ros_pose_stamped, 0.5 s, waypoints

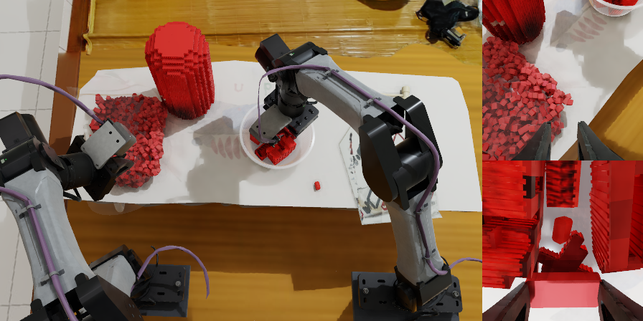R 358 -32 38, 0 -1 -100, 69 72 -1, 47. L 210 287 173, 44 -47 -77, -72 -69 1, 19. Camera -47 50 933, 33 2 -94, 4 -100 -1
right_pose: {position: {x: 0.3583, y: -0.0324, z: 0.0380}, orientation: {x: 0.373, y: 0.928, z: -0.004, w: 0.001}}
right_gripper: {position: 0.0467}
left_pose: {position: {x: 0.2103, y: 0.2869, z: 0.1727}, orientation: {x: 0.866, y: -0.367, z: 0.311, w: 0.139}}
left_gripper: {position: 0.0186}

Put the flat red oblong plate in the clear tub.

right_pose: {position: {x: 0.3576, y: -0.0334, z: 0.0363}, orientation: {x: 0.373, y: 0.928, z: -0.005, w: -0.002}}
right_gripper: {position: 0.0619}
left_pose: {position: {x: 0.2099, y: 0.2876, z: 0.1728}, orientation: {x: 0.869, y: -0.363, z: 0.308, w: 0.136}}
